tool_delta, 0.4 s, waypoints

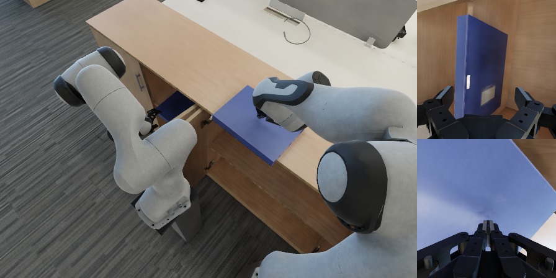R 212 794 567, -31 90 30, -92 -36 13, 2. L -286 1139 785, 48 56 68, 32 -83 46, 85. Camera 1278, 0 87 50, 100 0 0

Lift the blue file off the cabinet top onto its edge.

R501496513500499500499 L500500500500500500500
